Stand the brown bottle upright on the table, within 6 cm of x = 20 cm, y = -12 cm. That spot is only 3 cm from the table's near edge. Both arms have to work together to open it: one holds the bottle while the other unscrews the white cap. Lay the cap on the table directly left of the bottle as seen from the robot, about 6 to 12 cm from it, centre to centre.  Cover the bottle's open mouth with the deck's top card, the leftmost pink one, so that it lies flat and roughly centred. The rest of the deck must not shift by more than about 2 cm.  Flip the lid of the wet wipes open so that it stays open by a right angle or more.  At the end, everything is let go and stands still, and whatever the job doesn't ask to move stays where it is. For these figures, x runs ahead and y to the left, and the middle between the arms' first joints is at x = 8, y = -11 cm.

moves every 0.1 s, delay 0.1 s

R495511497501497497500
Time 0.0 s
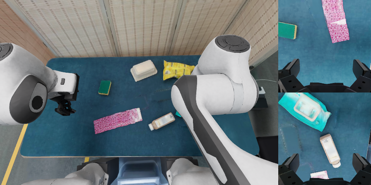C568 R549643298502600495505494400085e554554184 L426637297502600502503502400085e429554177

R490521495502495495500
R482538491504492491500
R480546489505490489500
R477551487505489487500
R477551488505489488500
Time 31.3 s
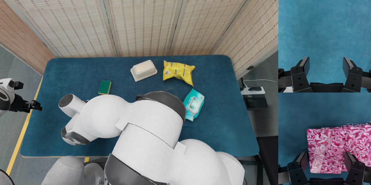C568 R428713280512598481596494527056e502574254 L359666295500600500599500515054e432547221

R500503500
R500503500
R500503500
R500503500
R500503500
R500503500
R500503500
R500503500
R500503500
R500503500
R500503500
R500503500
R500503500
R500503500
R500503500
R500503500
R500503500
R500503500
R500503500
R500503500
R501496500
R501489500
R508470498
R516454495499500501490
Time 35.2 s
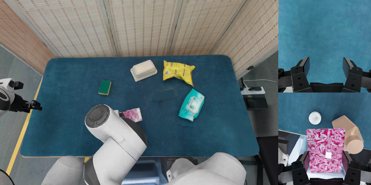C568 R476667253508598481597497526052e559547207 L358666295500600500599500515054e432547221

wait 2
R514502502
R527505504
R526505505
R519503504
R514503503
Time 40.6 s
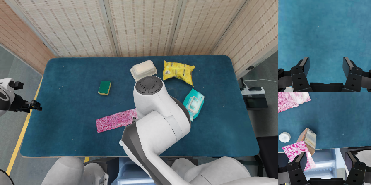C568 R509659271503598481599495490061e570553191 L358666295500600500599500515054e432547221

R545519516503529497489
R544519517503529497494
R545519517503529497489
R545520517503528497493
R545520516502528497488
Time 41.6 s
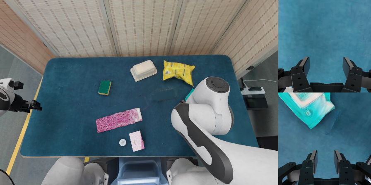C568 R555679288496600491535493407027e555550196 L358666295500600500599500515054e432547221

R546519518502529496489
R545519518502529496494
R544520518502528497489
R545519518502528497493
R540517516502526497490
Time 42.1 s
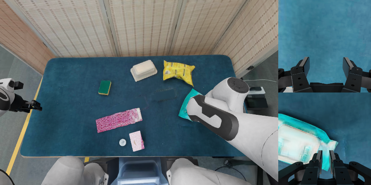C568 R576688296497600496486496401013e555546215 L358666295500600500599500515054e432547221

R536515514502523498495
R526512511501517498494
R521510509501513499500
R509504505501506499500
R503501502
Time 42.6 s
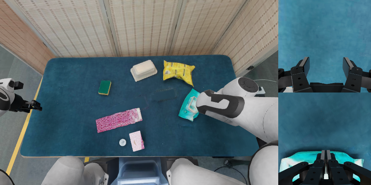C568 R593695302500600500449500414001e561548233 L358666295500600500599500515054e432547221

hold
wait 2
R499517500
R499534500
R499543501
R499536504
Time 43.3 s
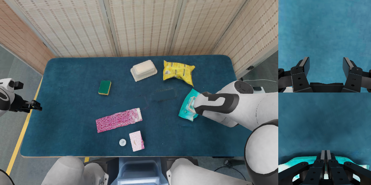C568 R593701302500600500449500414001e562549239 L358666295500600500599500515054e432547221

R496516507
R494507506
R493501506
R492501505
R491501506
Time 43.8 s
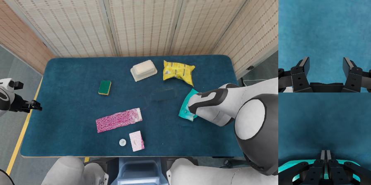C568 R591711304501600500449500414001e564554251 L358666295500600500599500515054e432547221

R491501506
R495501505
R498501502
R503489499
R504477498
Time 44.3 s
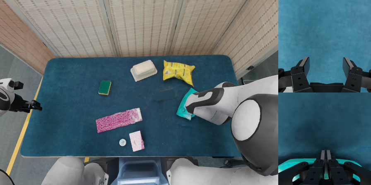C568 R588711306501600500449501414001e563553249 L358666295500600500599500515054e432547221

R500455500
R495444501498500499499
R479454510492500489499
R467470517486501479499
R456491527483501472499
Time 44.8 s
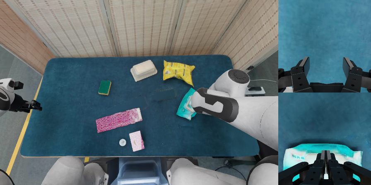C568 R584690307508600495449500414001e558548231 L358666295500600500599500515054e432547221

R455496530483501470499
R464503528485501474499
R467511525487501479499
R479516518493501489499
R485517513498500496499
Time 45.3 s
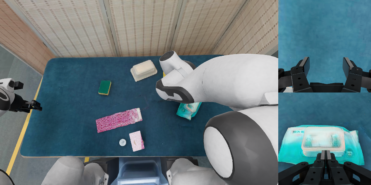C568 R563691319549582471449500414001e550554252 L358666295500600500599500515054e432547221

R498510504
R501503501
hold
hold
hold
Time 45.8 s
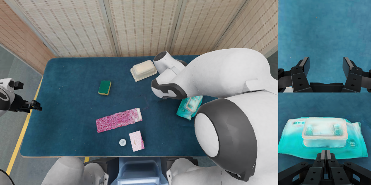C568 R561695321550582471449500414001e549557259 L358666295500600500599500515054e432547221

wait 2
R505507498500502500499
R509513497500503500499
R512517495
R511515494
R509508493
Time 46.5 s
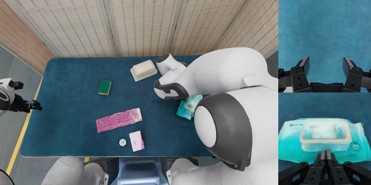C568 R564699320549581469446500416001e550558261 L358666295500600500599500515054e432547221

R508506494
R506502497
R504500498
R503494498
R504490497
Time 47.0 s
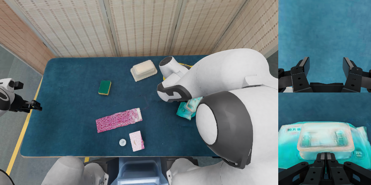C568 R567701318549581469446500416001e551558261 L358666295500600500599500515054e432547221

R505488496
R505488495
R506489494
R508488493
R510488492
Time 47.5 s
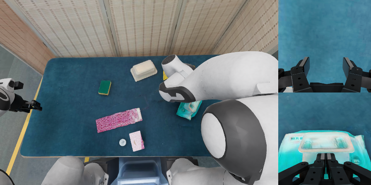C568 R570696317550581469447501415001e551556256 L358666295500600500599500515054e432547221

R512488491
R514491489
R516493488
R517497488
R516499489
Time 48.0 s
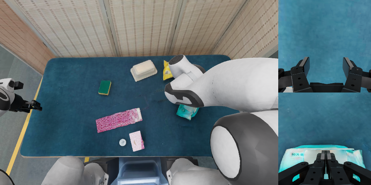C568 R576691312549581469446500416001e553552249 L358666295500600500599500515054e432547221

R510500493
R508501494
R508502495
R510503493
R507503495
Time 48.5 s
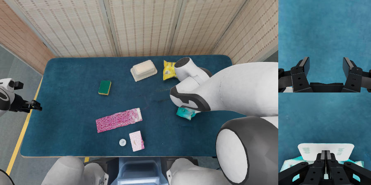C568 R583691308549581469446500416001e554551247 L358666295500600500599500515054e432547221

R504502496
R504503497
R506504496
R506505496
R504504497
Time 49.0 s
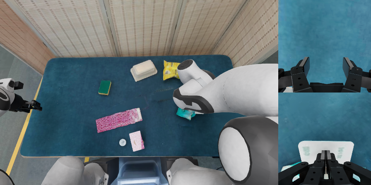C568 R586692306549581469447500415001e555551246 L358666295500600500599500515054e432547221

R502503499
hold
hold
hold
R493491504501500503514
R486482509503500505500
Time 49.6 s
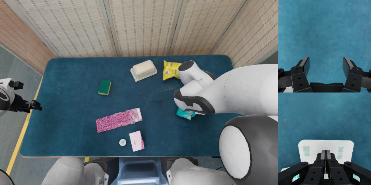C568 R586693306549582469447500415001e555551246 L358666295500600500599500515054e432547221

R483475510504500507524
R486478506504500506519
R488483504503500507532
R488483506504500507524
R488482506504500507540
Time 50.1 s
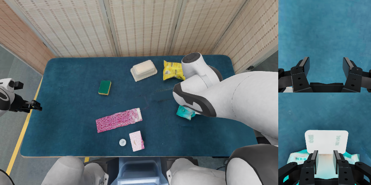C568 R580683310541588475447501415025e554548237 L358666295500600500599500515054e432547221

R488482505504500507535
R488484504503500507540
R489484505503500506537
R493491503502500504529
R497497500500500502520
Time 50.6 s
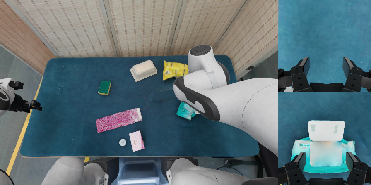C568 R575674314530594482446501416069e554547228 L358666295500600500599500515054e432547221

R499501499499500500512
hold
hold
hold
hold
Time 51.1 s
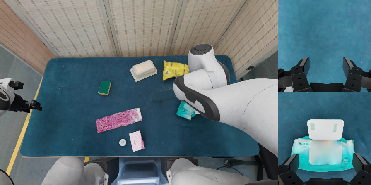C568 R574674314529594481446500416085e554547227 L358666295500600500599500515054e432547221

hold
hold
hold
hold
hold
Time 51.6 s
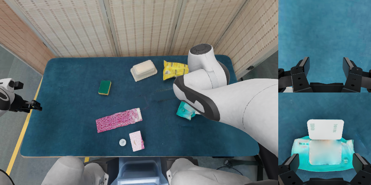C568 R574674314530594481446500416085e554547227 L358666295500600500599500515054e432547221

hold
hold
hold
hold
hold
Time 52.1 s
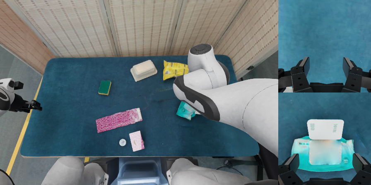C568 R574674314530594481446500416085e554547227 L358666295500600500599500515054e432547221

done
